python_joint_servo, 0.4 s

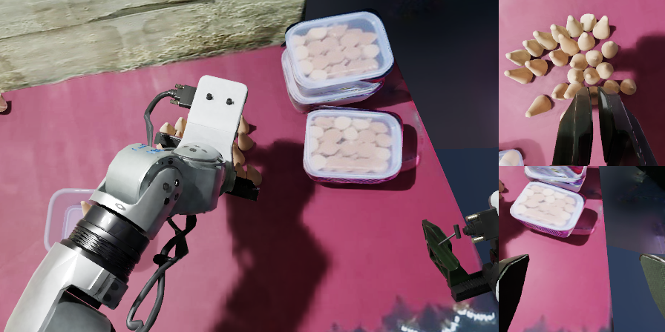R joints -27 -7 -21 -33 -49 69 79, 306 -205 144, 77 23 -60, 29 -96 1, 82. L joints -73 17 -35 43 -68 57 32, 396 44 54, 49 -10 -87, -24 -97 -1, 6. Camera 115 3 746, 37 1 -93, 2 -100 0
right.servo_j([-0.470, -0.121, -0.369, -0.583, -0.849, 1.200, 1.371])
right.gripper.move(0.082)
left.servo_j([-1.268, 0.294, -0.610, 0.756, -1.179, 1.000, 0.554])
left.gripper.move(0.006)

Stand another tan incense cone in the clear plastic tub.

left.servo_j([-1.218, 0.411, -0.451, 0.498, -1.381, 1.201, 0.800])
left.gripper.move(0.000)
